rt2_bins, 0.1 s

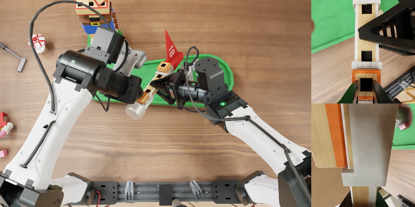R 300 29 182, 29 87 -40, -45 -25 -86, 16. L 262 75 232, 7 -44 -89, -39 -84 38, 15. Camera 32 22 907, 28 1 -96, -1 -100 -1

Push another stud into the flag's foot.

0 128 128 128 128 128 128 255 128 128 128 128 129 128 158
